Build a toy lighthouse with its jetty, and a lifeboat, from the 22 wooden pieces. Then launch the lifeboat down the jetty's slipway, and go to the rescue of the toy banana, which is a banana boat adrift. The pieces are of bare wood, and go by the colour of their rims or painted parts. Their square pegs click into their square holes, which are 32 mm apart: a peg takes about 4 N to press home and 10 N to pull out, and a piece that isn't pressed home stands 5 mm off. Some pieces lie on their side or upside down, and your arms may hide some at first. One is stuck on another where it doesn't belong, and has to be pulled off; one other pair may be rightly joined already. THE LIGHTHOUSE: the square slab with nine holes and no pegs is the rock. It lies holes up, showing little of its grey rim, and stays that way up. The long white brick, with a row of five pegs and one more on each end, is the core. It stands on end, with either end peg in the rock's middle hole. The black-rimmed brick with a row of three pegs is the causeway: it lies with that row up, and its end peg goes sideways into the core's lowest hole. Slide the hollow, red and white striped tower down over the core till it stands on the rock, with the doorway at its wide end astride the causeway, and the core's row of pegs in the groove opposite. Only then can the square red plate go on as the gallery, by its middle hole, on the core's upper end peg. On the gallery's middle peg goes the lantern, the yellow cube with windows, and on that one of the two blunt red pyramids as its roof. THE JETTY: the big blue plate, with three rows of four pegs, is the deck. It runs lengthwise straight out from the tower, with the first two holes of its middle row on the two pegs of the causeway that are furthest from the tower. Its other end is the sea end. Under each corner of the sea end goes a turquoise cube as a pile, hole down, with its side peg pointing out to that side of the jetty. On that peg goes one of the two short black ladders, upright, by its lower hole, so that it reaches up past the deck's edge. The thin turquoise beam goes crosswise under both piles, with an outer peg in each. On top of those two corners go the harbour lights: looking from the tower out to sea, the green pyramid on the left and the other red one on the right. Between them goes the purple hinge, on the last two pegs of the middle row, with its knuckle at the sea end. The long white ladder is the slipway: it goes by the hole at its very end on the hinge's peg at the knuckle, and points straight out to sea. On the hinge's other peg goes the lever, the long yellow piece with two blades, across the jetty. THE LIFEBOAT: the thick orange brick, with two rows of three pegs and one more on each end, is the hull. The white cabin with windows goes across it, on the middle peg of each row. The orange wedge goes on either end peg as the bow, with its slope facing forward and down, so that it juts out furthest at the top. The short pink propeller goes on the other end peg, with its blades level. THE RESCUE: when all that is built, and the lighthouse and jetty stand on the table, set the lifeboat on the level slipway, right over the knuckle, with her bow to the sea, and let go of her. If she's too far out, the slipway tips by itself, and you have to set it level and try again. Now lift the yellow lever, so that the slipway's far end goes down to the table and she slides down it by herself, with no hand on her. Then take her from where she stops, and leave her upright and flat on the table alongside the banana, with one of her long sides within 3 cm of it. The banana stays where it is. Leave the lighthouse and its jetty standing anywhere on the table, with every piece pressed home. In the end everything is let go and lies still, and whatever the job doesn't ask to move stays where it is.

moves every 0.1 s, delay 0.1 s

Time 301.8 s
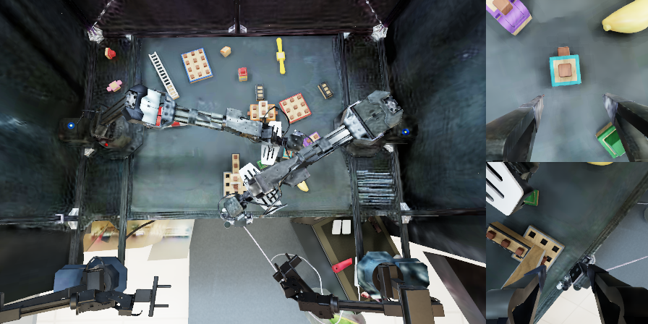C579 R510722277501600500559499419047 L532753308541591490479498402053

R501500497 L504490499
R501500497 L504492499
R501500498 L504490499
R500499498 L505489499
R501499497 L504491500
R501500498 L504491499
R501500497 L504490499
R501500497 L504491499
L504490499
R501500497 L504490499
R501499498 L504490499
R501500497 L504489498
R501499498 L504489498
R501499498 L504490500
R501499498 L504490499
L504491499
R501499498 L510494501500497496500
R501499498 L515499503500494496500
L517503502500495496500
